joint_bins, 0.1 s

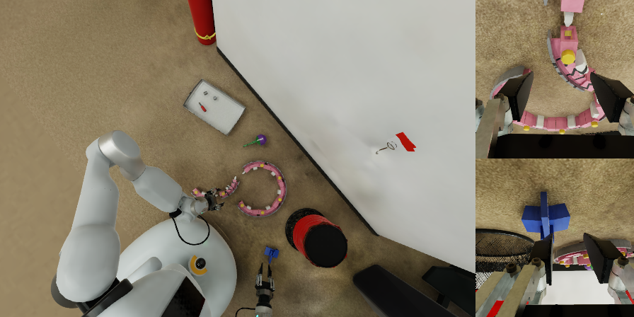R joints -22 30 -97 83 -123 -41 -21, 184 -283 75, 56 44 -70, -56 83 7, 36. L joints 16 -43 80 -103 102 -4 44, 245 126 87, 37 -19 -91, 45 89 -1, 65. Camera 382 164 1267, 4 5 -100, 76 -65 0

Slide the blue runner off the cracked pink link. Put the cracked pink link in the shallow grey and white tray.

111 126 150 122 122 127 135 91 128 128 128 128 128 128 128 173
